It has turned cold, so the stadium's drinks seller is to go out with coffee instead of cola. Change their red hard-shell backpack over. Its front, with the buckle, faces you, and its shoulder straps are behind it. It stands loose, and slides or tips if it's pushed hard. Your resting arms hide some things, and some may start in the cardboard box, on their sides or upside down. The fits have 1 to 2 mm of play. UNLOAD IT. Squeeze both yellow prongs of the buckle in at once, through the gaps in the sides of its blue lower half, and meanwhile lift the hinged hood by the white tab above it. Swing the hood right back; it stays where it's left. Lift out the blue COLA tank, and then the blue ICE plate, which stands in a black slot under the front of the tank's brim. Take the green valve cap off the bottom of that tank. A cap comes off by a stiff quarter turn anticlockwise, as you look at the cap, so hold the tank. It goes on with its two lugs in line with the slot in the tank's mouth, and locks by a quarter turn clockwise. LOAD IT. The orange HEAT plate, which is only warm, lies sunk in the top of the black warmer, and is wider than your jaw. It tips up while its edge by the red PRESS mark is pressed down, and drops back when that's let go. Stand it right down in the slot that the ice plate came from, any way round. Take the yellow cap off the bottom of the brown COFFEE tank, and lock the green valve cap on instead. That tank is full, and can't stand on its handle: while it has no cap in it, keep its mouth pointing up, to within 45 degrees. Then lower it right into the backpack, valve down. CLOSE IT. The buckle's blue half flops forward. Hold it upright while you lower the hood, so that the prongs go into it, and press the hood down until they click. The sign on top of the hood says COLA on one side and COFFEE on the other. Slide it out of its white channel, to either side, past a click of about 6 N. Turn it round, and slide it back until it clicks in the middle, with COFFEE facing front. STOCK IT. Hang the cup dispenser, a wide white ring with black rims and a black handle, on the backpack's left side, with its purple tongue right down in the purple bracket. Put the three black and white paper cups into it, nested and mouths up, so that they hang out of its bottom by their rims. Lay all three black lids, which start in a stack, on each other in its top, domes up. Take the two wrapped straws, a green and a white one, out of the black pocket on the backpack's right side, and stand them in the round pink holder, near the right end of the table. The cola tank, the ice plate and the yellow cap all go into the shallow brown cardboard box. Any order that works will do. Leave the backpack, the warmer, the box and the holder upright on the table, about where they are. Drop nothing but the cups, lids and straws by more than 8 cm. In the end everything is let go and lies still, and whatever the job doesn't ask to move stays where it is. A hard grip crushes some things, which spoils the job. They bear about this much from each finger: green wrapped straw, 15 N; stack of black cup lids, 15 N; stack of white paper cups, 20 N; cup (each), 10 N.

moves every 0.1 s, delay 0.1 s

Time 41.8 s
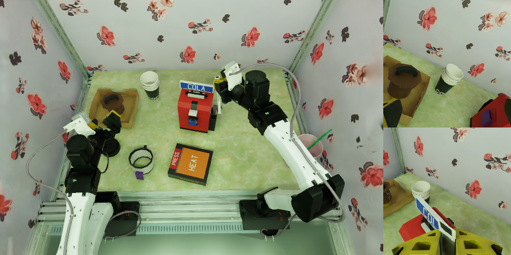C560 R522653386446527580582496557008 L418670358502511599585447504093

R556501490496523498500
R557503489496524498500
R554508489495523498500
R554512487494524498500
R555515485494524498500
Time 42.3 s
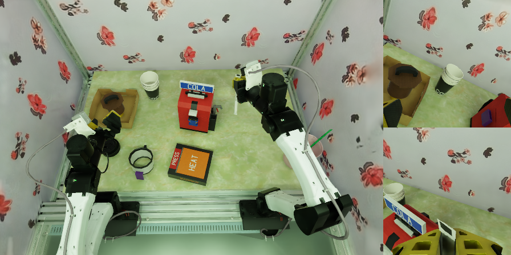C560 R540648383468527591594498534008 L418670358502511599585447504093

R552518486494523498500
R553518484494524498500
R554518483494524499500
R549518483494523499500
R551517481495524499500
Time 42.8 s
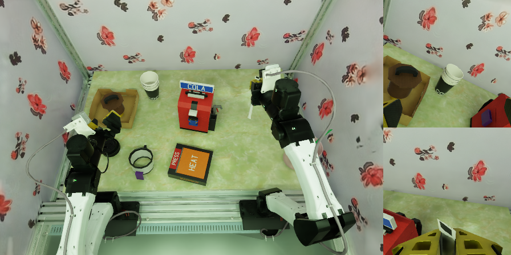C560 R556648379489527596599500512008 L418670358502511599585447504093

R551516480495525498500
R548517482495523498500
R549515480495524498500
R551515478495525499500
R545515480495522499500
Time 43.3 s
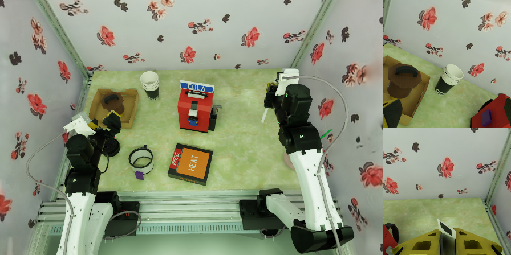C560 R571647374511527596599501488008 L418670358502511599585447504093

R547514478496524499500
R548513476496525498500
R541513479496522498500
R543512476496524498500
R546512474497526499500
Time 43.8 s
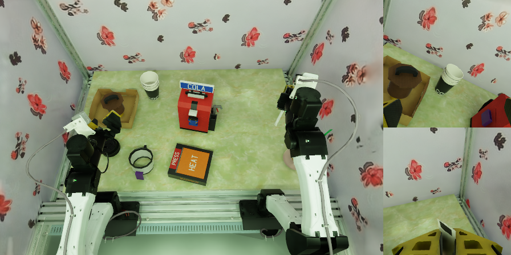C560 R584646370532526591594501467008 L418670358502511599585447504093

R540512476497523499500
R542510473497524499500
R543509471497526499500
R537511474497522499500
R538509471497524499500
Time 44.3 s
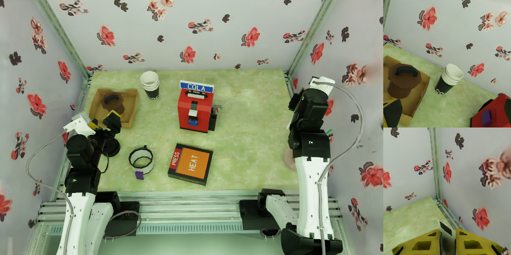C560 R596645365551525582585503447008 L418670358502511599585447504093

R540507468498526499500
R545508463498530499500
R546508460499532499500
R545515460498532500500
R544523460498532501500
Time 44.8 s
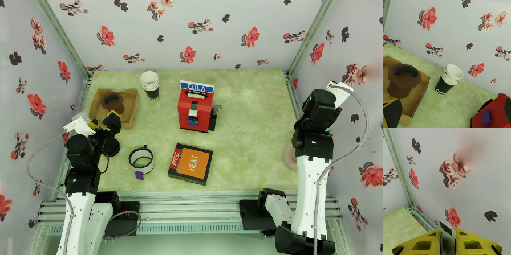C560 R610644356572523566566505425008 L418670358502511599585447504093

R535538468497526503500
R525550476496520503500
R518549482498515503500
R514545484500511502500
R512540484503509501500
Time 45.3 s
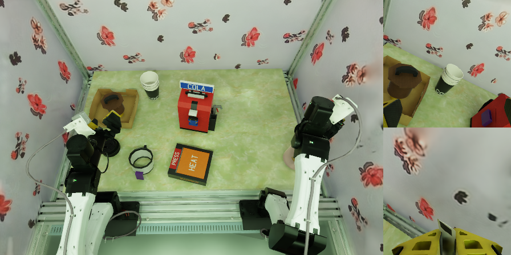C560 R619662351581531549550504414008 L418670358502511599585447504093

R510539486503507500500
R508540489503505500500
R507540492503504501500
R506538493503503501500
R505526494503503500500
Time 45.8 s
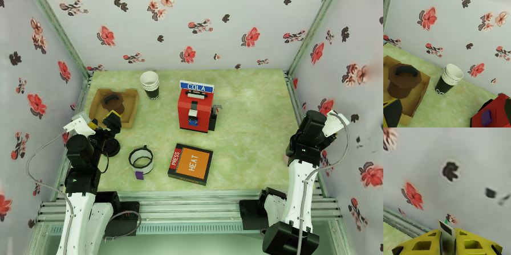C560 R621679348582534546546506412008 L418670358502511599585447504093

R505521494504503499500
R505519494504503499500
R505521493502503500500
R504520492501503500500
R503516493
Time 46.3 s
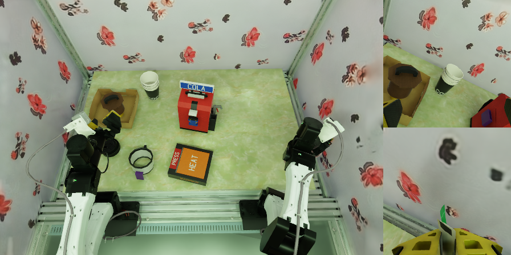C560 R622687348582534546546510412008 L418670358502511599585447504093

R503516492
R503515492
R503515492500503499500
R503514491
R503513491500503500500
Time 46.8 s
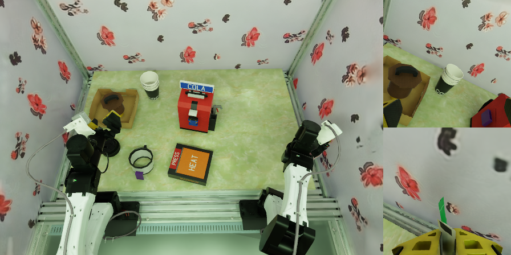C560 R622690348581534547546511412008 L418670358502511599585447504093

R503511491500503499500
R502509492500503499500
R502508492500503499500
R502507491499503499500
R502508491499503499500
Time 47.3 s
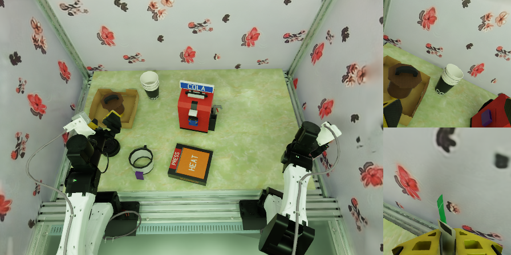C560 R623691349581534547546512412008 L418670358502511599585447504093

R502508491499503499500
R502506492499503499500
R502502494
R502499496
R502499496
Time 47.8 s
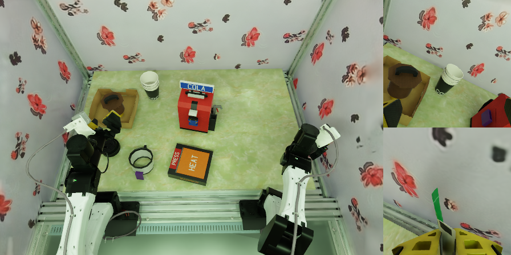C560 R623693347582534546545511412008 L418670358502511599585447504093

R502500497
R501501497
R501501498
hold
hold
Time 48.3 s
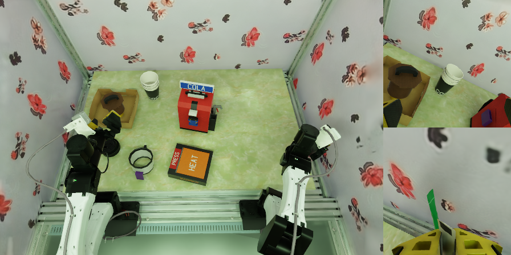C560 R623693346583533545544511411008 L418670358502511599585447504093

hold
hold
R500500501499499500523
R500500501499499500523
R500500501499500500513
hold
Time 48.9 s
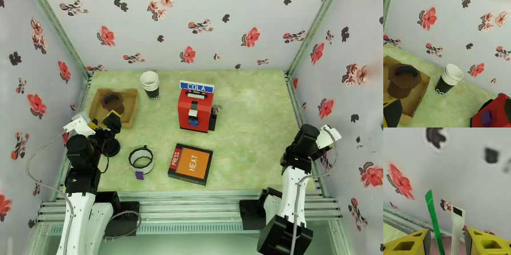C560 R623693346583533544543511411030 L418670358502511599585447504093

hold
hold
hold
hold
hold
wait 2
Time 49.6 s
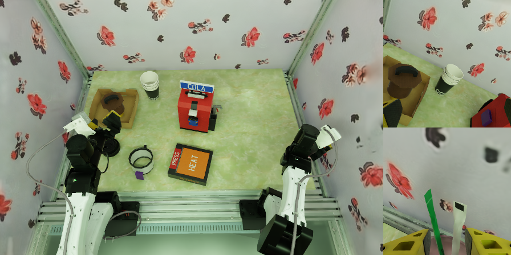C560 R623693346583534544543510410030 L418670358502511599585447504093

hold
hold
hold
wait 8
R493492496 L498506507497499502493
R486482493 L496512515493498504493
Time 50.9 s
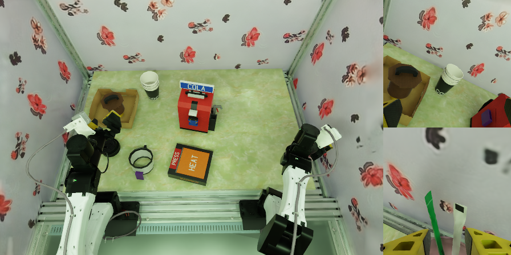C560 R624692346584533544543510410030 L418670358502511599585447504090

R482472490 L492520526488496506500
R483466487 L489521533486494509500
R489478486 L489510527491495509500
R491480487498502503500 L489506526493495510500
R492478488497502503500 L489506527493495511500
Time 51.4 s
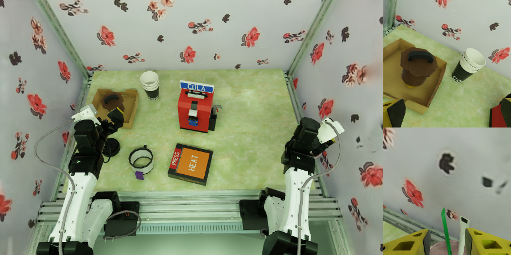C560 R618678345583531546545511411030 L415683369497533594588456519087

R493478490498502503500 L490501526494495510500
R496489492498502503500 L490504530493495510500
R498505493497502503500 L490508532491495511500
R498514495496501503500 L491504527493495510500
R498512497497501503500 L490507529492495510500
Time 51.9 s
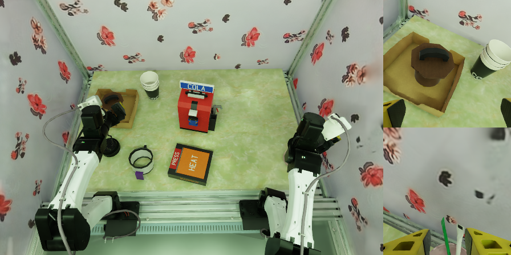C560 R617669343584530545544511411030 L411691381487548587590470530087

R498510497 L489511529490495511500
R498509498 L490510527490495510500
R499508499 L490516526488495510500
R500506499 L491517522487495510500
R500505500 L490518522487495510500
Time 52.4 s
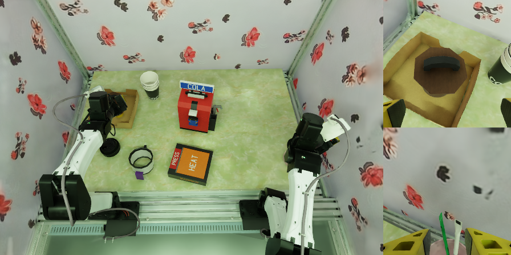C560 R616670342584532545543512411030 L408696393478557579591482538087

R500504500 L493514513490497508500
R500504500 L494513509490497507500
R500504500 L494511508491497507500
R500503500 L495511510491497507500
R500502500 L496512508491498506500
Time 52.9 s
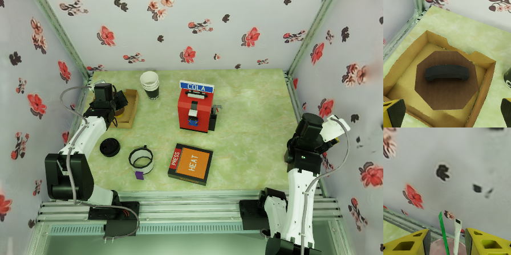C560 R616671342583533544543511410030 L406700398472562574590490542087

L497512505491498506500
L497510505492498505500
L497510504492499505500
L497510504492499505500
L497510503492499505500
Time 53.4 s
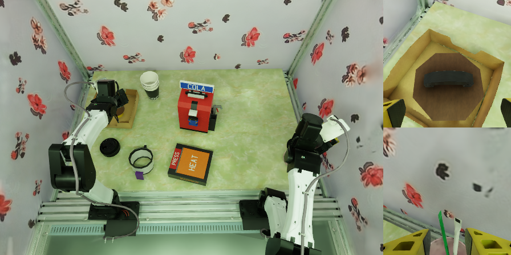C560 R616671342583533544543511410030 L405702401469565570590495544087

L498508502494499504500
L498507499495499504500
L499506498495499504500
L499506498495499503500
L499506498495499503500
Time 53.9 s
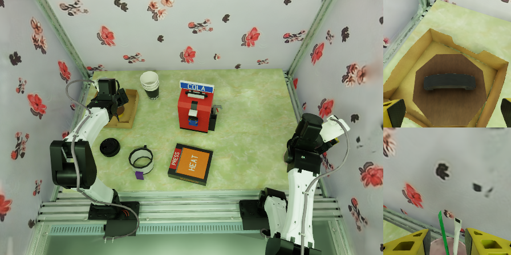C560 R616671342583533544543511410030 L404703401468565569589497545087

L500506498496500503500
L500505498496500503500
L500503498497500502500
L499502499
hold
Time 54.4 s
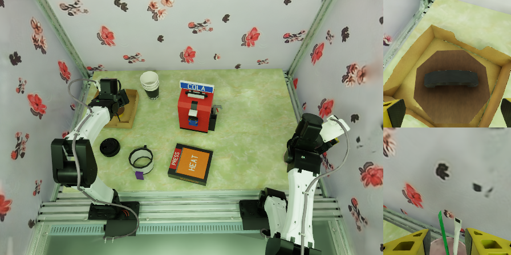C560 R616671342583533544543511410030 L404704401466567566589501545087

hold
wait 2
L497506508502500499500
L494511514
L494510515503501498500
L494507517505501498500
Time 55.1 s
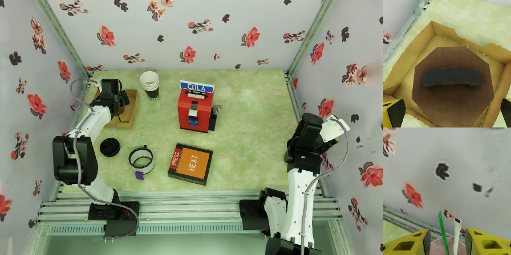C560 R616671342583533544543511410030 L404709402466569564590503544087

L493501518507501497500
L493501518507500497500
L495501515506501497500
L496499514506501497500
L496497515506501497500
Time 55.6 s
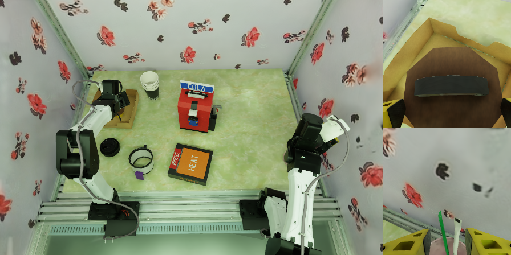C560 R616671342583533544543511410030 L403712405466569564590503544087

L495498515506501497500
L495500515505501497500
L495500514505501498500
L496498513505501498500
L496498510505500498500
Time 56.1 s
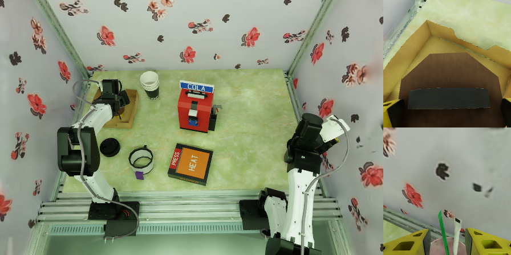C560 R616671342583533544543511410030 L402713408467568565590502544087

L496498508504500498500
L496498507504500498500
L496498506504500498500
L496498506504500498500
L497498505503500498500
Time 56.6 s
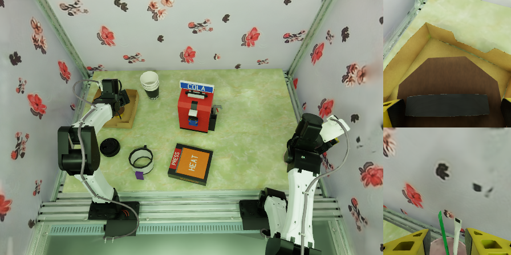C560 R616671342583533544543511410030 L401713409467567566590501544087

L499498504503501498500
L501499502
hold
L501501499
L500502497
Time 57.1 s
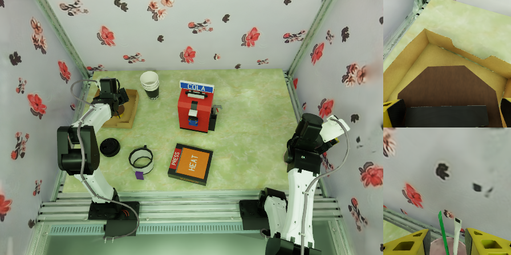C560 R616671342583533544543511410030 L401712410468566569590498544087

L500503497
L499503497
L499503497
L499503497
L500502497
L500501498
hold
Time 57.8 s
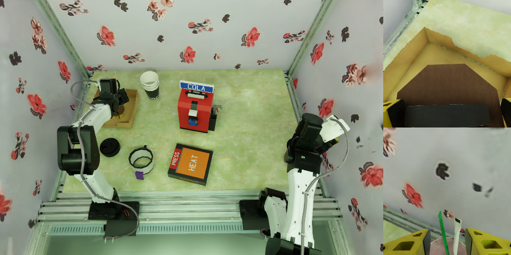C560 R616671342583533544543511410030 L401713410469566568590498544087

hold
hold
hold
L500499500500500500460
L500499500500500500460
L500499500500500500460
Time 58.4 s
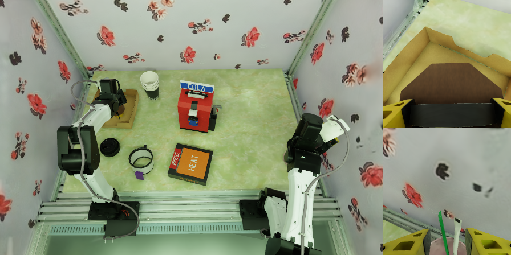C560 R616671342583533544543511410030 L401713410468566568590498544066

L501499499500500500460
L501499499499500500460
L501499499499500500460
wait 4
R494504505502496502500 L501491500
R488508509503493505500 L501483500
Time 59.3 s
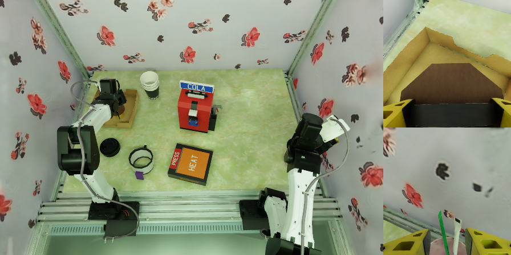C560 R616671342583533544543511410030 L401713410468566568590498544066

R476514517505488509500 L501468500
R466518523507483514500 L500454501
R473516517506487512500 L500455504504500500490
R472518516505487514500 L506446504507500500490
R468518517506486516500 L512440502508501500490
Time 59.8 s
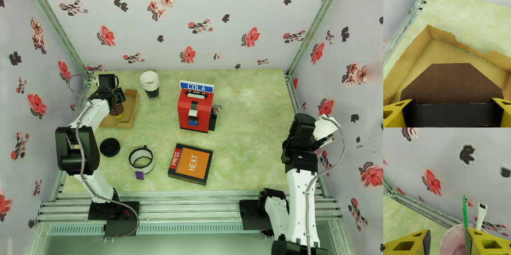C560 R607677349571539558555520419030 L401707408469572562590502544066

R470516516505487514500 L510443503508500501490
R469516515505487515500 L522444501510502500490
R467516515505487516500 L531450496510503500490
R468515514504488515500 L531457494508502499490
R465515514504487516500 L533459492508502499490
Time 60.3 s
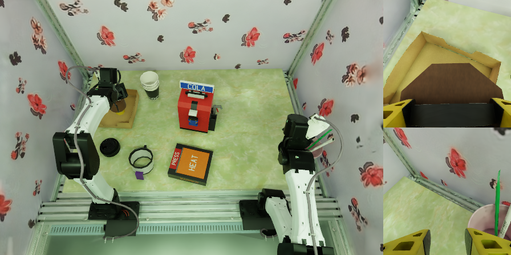C560 R597681355556545569562532429030 L410698406473572564593501537066

R463515514504486517500 L533461491509502499490
R466513513504487516500 L528462491509501499490
R463513513504487517500 L531467490509501499490
R460511514505487517500 L532474489507500499490
R462508513505488516500 L528480491506499499490
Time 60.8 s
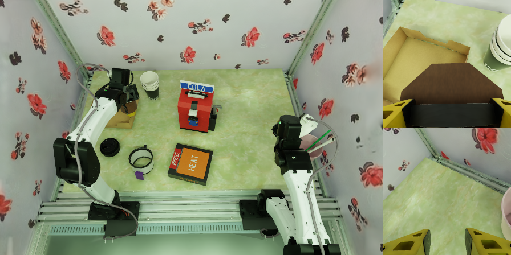C560 R585686358537551578566544439030 L424694401480572566596500529066

R462506513506488517500 L531487491506499500490
R460504514506487518500 L531490491506499500490
R462503514506488517500 L527492492507498500490
R459502514506487518500 L528498492507498500490
R457500514507487519500 L528501492509497500490
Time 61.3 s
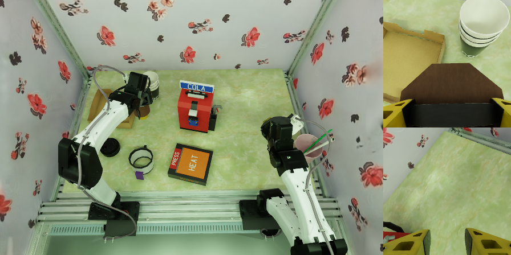C560 R571691362516555582565557450030 L440697396484573566597501523066

R459498512507487517500 L525498496510497499490
R456498512507486519500 L526501500513497498490
R452497512506485520500 L525504504515497497490
R459495510506488518500 L518501507515496497490
R456494510505487519500 L511505510513495496490
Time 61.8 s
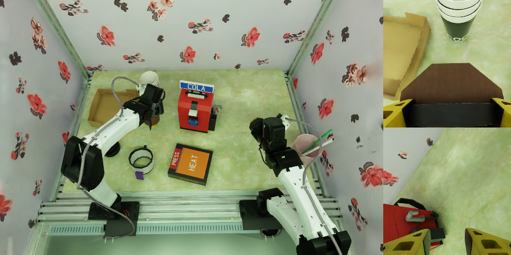C560 R557694364494555583561568460030 L450706391486573567598502518066

R453493509505486520500 L505507515513494496490
R460493508505487517500 L501505515512494497490
R457491507505486519500 L501508513510495498490
R453490508505485521500 L502508513510495498490
R459490507504487518500 L502505513509496498490
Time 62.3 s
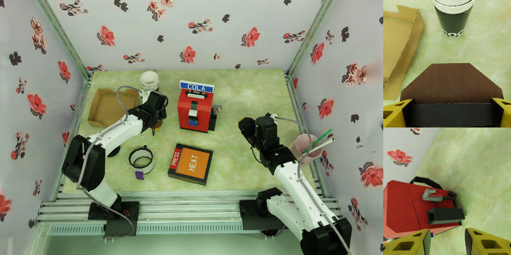C560 R544696366473553581554578467030 L451712391486570570598500520066

R456490506504485519500 L502505512508496498490
R454487507504484521500 L502503512508496498490
R446488508502482524500 L502501512508496499490
R443488509501480525500 L502500511507496499490
R442486509500481526500 L501499510507496499490
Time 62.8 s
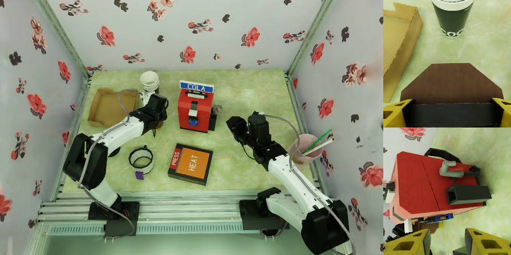C560 R530699368454549574543585471030 L451713392487569571598499520066

R446484509501483526500 L501499509506496499490
R454481506502486522500 L501499508506496499490
R461479506502489520500 L500499508506496500490
R466479505502492517500 L500499507505497500490
R469480505501493515500 L501499505504498500490
